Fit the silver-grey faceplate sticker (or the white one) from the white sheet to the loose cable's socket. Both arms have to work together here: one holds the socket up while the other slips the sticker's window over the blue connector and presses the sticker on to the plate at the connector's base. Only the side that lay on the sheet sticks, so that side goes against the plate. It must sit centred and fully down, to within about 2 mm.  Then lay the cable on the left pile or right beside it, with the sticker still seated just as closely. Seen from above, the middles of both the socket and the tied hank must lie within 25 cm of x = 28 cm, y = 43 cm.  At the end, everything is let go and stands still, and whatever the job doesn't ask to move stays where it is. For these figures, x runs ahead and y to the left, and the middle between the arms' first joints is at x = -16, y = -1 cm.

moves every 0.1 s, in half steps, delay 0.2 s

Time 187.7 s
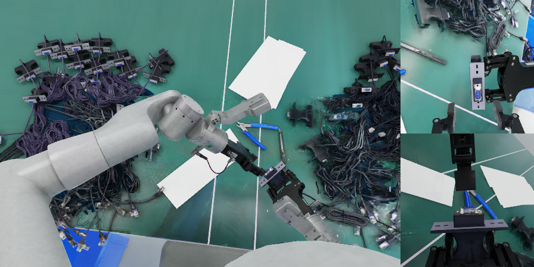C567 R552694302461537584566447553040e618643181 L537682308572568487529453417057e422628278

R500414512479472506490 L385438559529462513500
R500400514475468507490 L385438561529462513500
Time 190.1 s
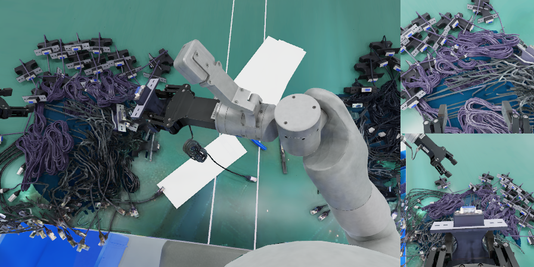C567 R476619316413534534536500593040e583650262 L396652337538574556582500443070e389588224

R365506516501502506490e421474526
R371508519503504504490
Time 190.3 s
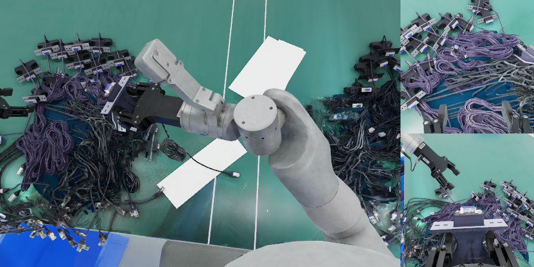C567 R462620318412532535537500593040e573649264 L396652337538574556582500443070e389589225

R392522511503504504490
R414538507503502504490
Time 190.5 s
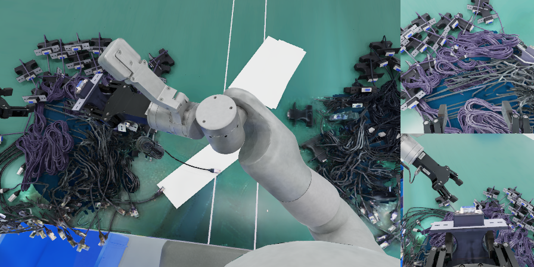C567 R449621320412530537539501592040e566647266 L396652337538574556582500443070e389589225

R453562510
R479576510
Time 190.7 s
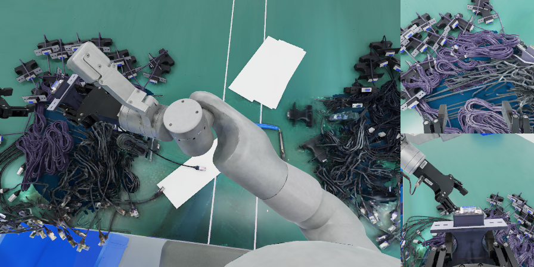C567 R438624320412528537539501592040e562643268 L396652337538574556582500443070e389589225

R492588503e519510495
R498598502e523512494
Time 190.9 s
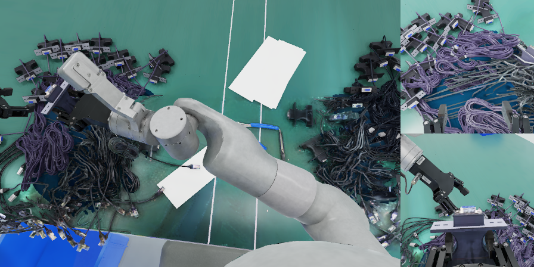C567 R433630321412527538540500592040e562642270 L396652337538574556582500443070e389589225

R506598509
R506594511
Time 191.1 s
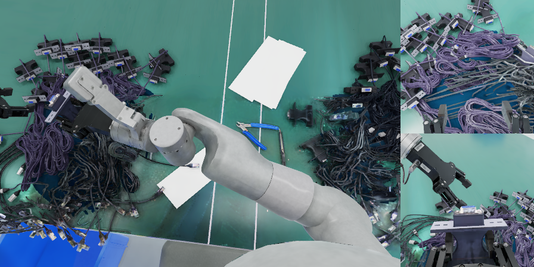C567 R432638321411527538539500592040e563643269 L396652337538574556582500443070e389589225

R507588517
R510582523
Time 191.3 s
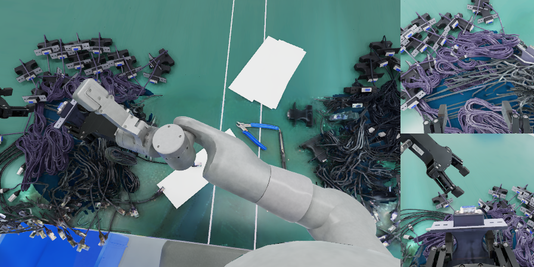C567 R432647322412527538540500592040e565644268 L396652337538574556582500443070e389589225

R515576528
R516574532
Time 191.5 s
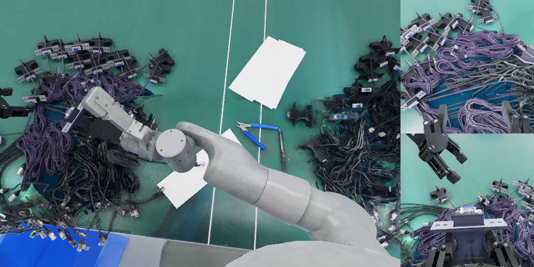C567 R432655323412527538539500592040e565646267 L396652337538574556582500443070e389589225

R516564532
R513556528
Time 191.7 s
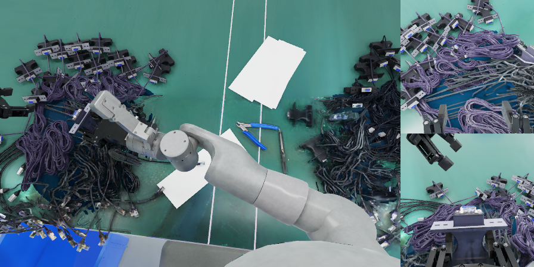C567 R434662326412527538539500592040e565646266 L396652337538574556582500443070e389589225

R507536515
R504526509e499492506
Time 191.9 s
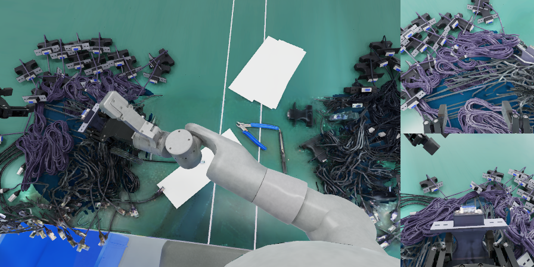C567 R435668330412528538540500592040e565647266 L396652337538574556582500443070e389589225

R501512504e501492508
R503504506
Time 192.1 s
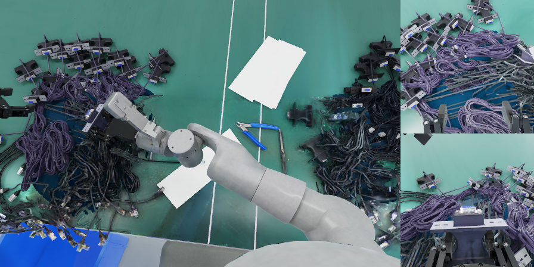C567 R436672331412528538540500592040e564647266 L396652337538574556582500443070e389589225

R501498504
hold
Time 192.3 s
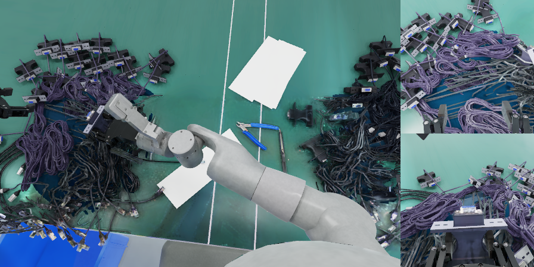C567 R436673331412528538540500592040e564646267 L396652337538574556582500443070e389589225

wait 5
R502506502
R502512502
R502518502
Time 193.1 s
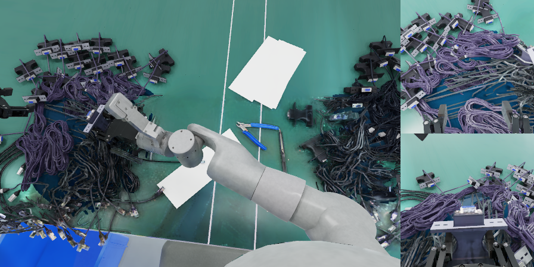C567 R436673331412528538540500592040e564646267 L396652337538574556582500443070e389589225

R500520498
R500514498498500500532
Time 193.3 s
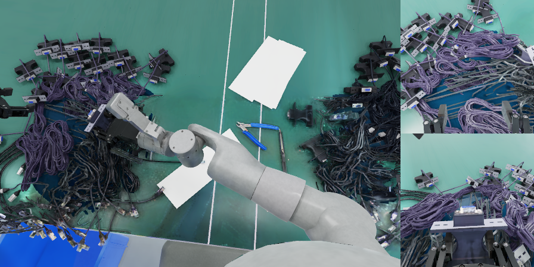C567 R436674332412528539540500591040e564646267 L396652337538574556582500443070e389589225

R499508496498500500532
R499504496500500500528
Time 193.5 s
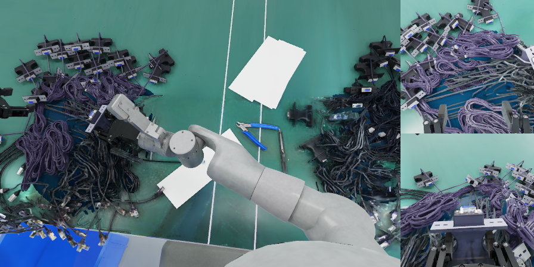C567 R436675332412527539541500591042e564646266 L396652337538574556582500443070e389589225

R500502498500500500509
R500504498
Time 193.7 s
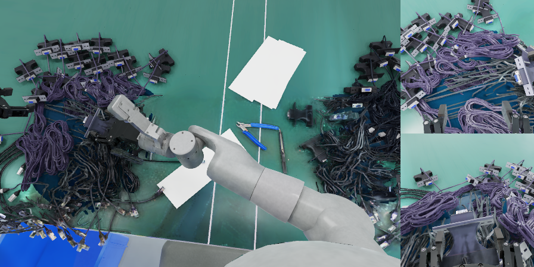C567 R436676332412527539541500591066e564646266 L396652337538574556582500443070e389589225

R500504498
hold
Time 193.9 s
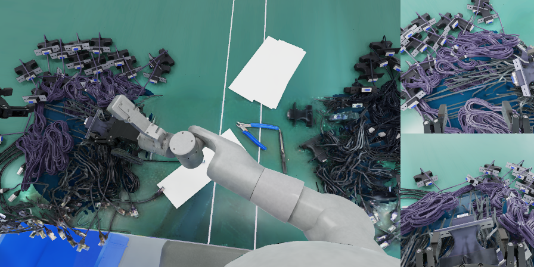C567 R436676332412527539541500591071e564646266 L396652337538574556582500443070e389589225

hold
R508498497
R513494494
R529486491e540496507
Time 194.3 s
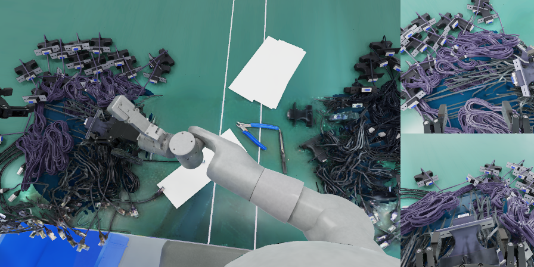C567 R436676331412527539540500592071e564647266 L396652337538574556582500443070e389589225

R542482486e554496505
R552466485
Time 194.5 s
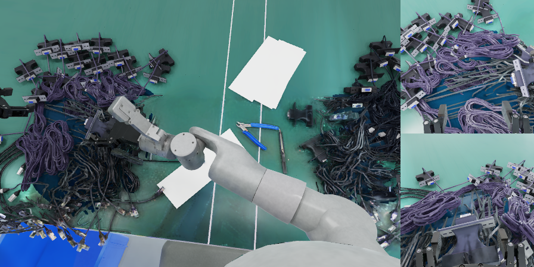C567 R437675330412527539540501592071e566647266 L396652337538574556582500443070e389589225

R556454482
R562432483
